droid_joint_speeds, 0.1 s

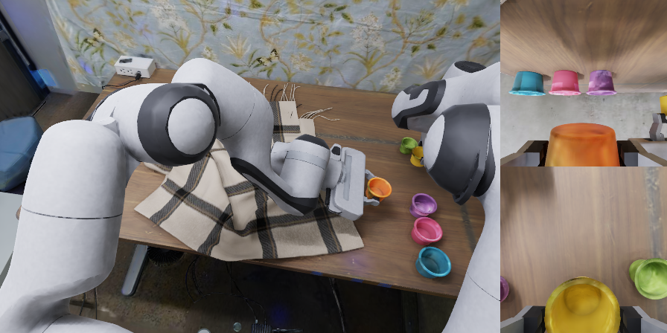R joints -3 41 -10 -97 5 136 -54, 659 -397 97, -2 -5 -100, 100 -9 -1, 54. L joints -3 52 -37 -103 -90 137 17, 491 -245 109, -8 -97 -22, 100 -8 0, 51. Camera -6 -2 807, 60 10 -80, 17 -99 0

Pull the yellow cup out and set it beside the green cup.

[-0.01, 0.12, 0.02, 0.03, -0.01, 0.09, 0.01, 0.36, 0.00, 0.00, 0.00, 0.00, 0.00, 0.00, 0.00, 0.39]
